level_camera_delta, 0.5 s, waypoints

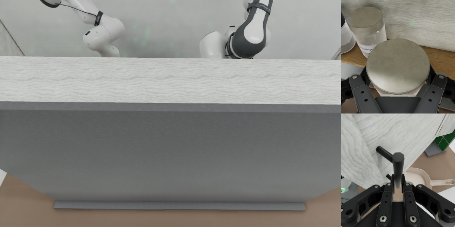R -660 523 685, 71 65 -26, -34 0 -94, 16. L 220 589 375, 22 52 -83, -97 1 -26, 77. Camera 879, 1 80 60, 100 -1 0

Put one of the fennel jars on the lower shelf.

R503498495500500499485 L494512405501501500459
